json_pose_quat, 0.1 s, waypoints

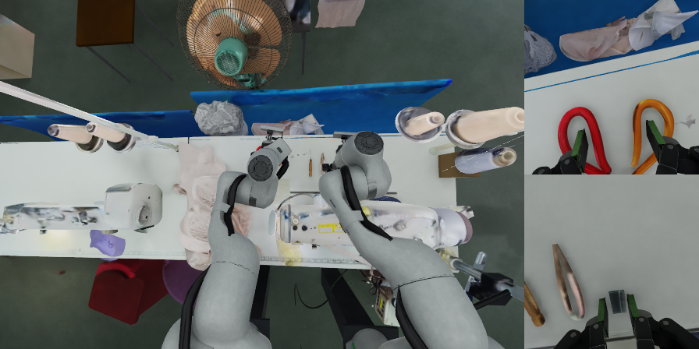R 687 -127 16, -16 0 -99, -1 -100 0, 28. L 763 136 10, 25 -3 -97, -9 -100 1, 73. Camera 635 86 902, 5 10 -99, 0 -100 -10
{"right": {"position": [0.687, -0.127, 0.016], "rotation": [0.000, 0.997, -0.003, -0.079], "gripper": 0.028}, "left": {"position": [0.763, 0.136, 0.010], "rotation": [0.008, 0.991, -0.043, 0.124], "gripper": 0.073}}

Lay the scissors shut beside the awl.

{"right": {"position": [0.687, -0.127, 0.017], "rotation": [-0.002, 0.997, 0.003, -0.079]}, "left": {"position": [0.764, 0.136, 0.005], "rotation": [0.004, 0.991, -0.043, 0.123], "gripper": 0.072}}
